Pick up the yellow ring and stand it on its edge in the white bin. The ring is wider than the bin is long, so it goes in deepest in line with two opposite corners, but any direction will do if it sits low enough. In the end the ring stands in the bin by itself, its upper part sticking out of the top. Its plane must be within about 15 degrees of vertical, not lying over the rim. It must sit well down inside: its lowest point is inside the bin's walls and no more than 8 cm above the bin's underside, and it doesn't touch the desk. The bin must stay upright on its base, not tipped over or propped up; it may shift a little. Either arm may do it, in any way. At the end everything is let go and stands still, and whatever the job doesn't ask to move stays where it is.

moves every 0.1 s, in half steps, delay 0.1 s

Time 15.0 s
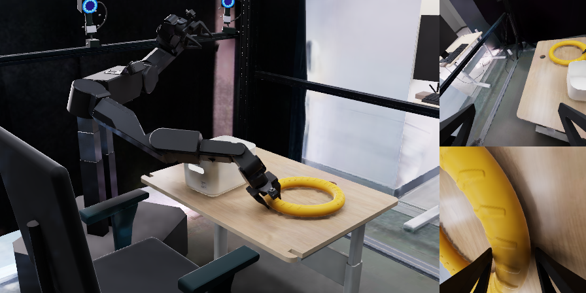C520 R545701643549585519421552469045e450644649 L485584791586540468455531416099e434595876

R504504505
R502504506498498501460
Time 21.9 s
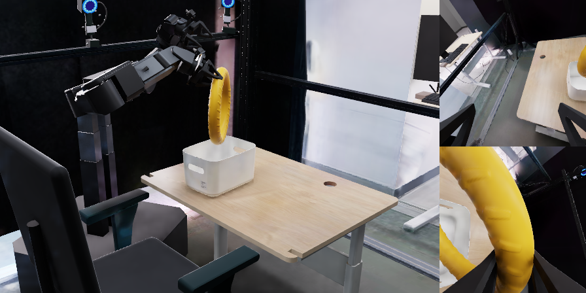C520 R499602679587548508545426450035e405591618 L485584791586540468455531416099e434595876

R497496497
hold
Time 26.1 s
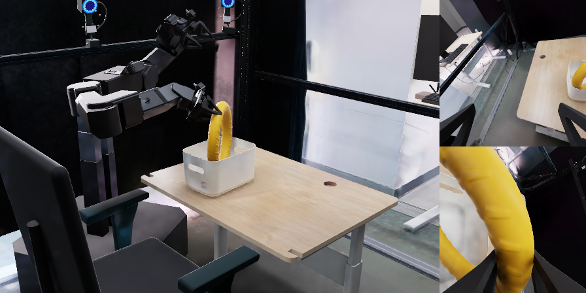C520 R498633679588547504542426448035e409606614 L485584791586540468455531416099e434595876

R498522501
R498520501
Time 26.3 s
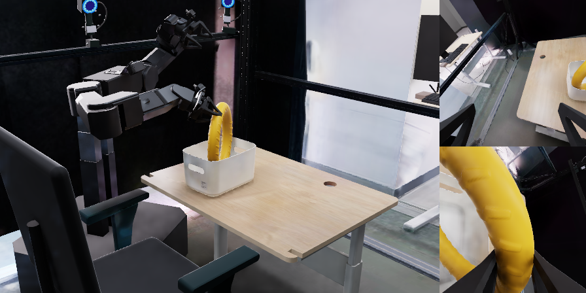C520 R498634679589546504541425448035e409606614 L485584791586540468455531416099e434595876

R496526501
R494530500500500506490
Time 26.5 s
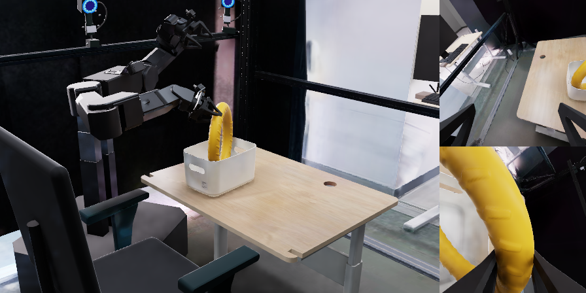C520 R498634679589545504541425448035e409607614 L485584791586540468455531416099e434595876

R492536501499498509490
R492540501499498509490
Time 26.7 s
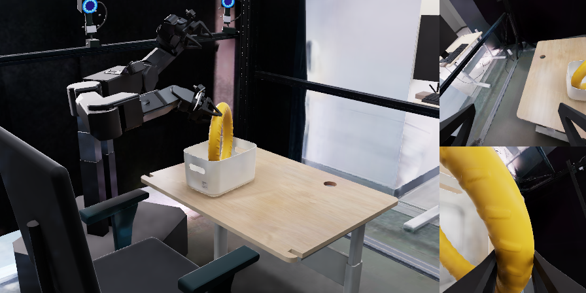C520 R498634679589545504541425448035e409607614 L485584791586540468455531416099e434595876

R491546499497500510490
R489550500498500511490
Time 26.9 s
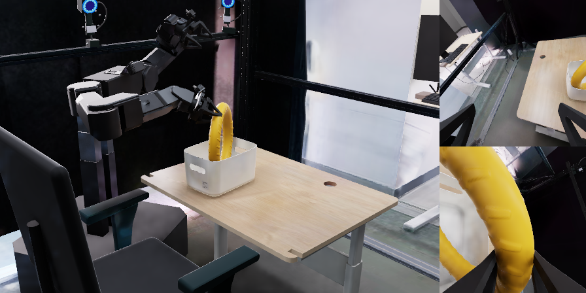C520 R499634679590544505540424448035e409607614 L485584791586540468455531416099e434595876

R500500500500500500490
hold
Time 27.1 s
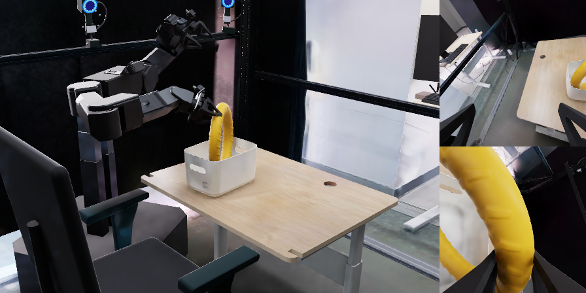C520 R499634679590544505540424448035e409607614 L485584791586540468455531416099e434595876

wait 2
R500504500500500500540
R500502500500500500540
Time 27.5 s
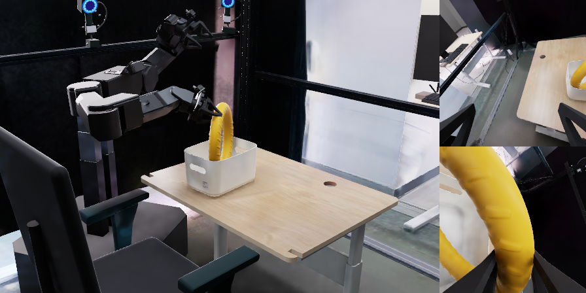C520 R499634679590544505540424448040e409607614 L485584791586540468455531416099e434595876

R499504498499500503540
R500504500499500503524
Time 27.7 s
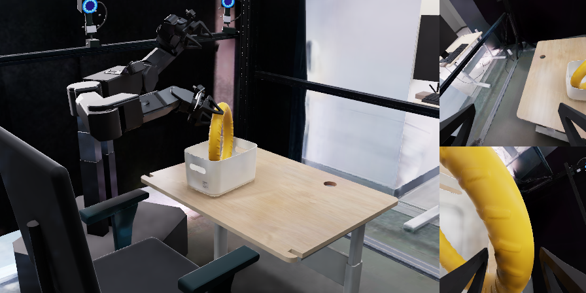C520 R498634679590544505540424448074e409607614 L485584791586540468455531416099e434595876

R500500500500500500510
hold
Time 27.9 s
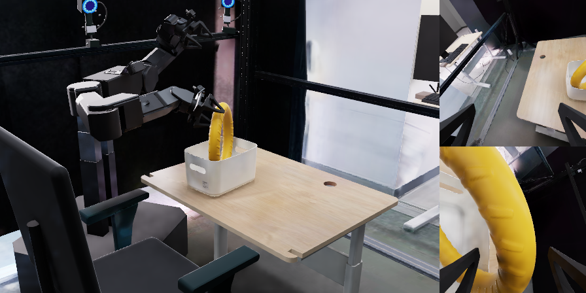C520 R498635679590544505540424449083e409607614 L485584791586540468455531416099e434595876

hold
hold
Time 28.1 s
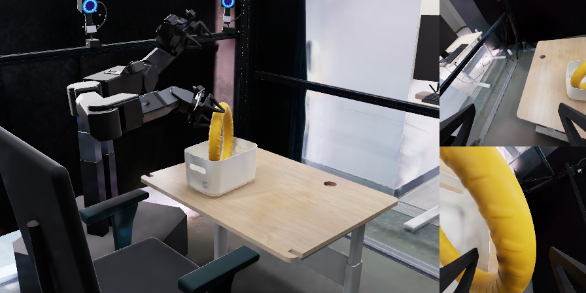C520 R498635679590544505540424449083e409607614 L485584791586540468455531416099e434595876

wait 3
R473486497
R450474497
R441462496
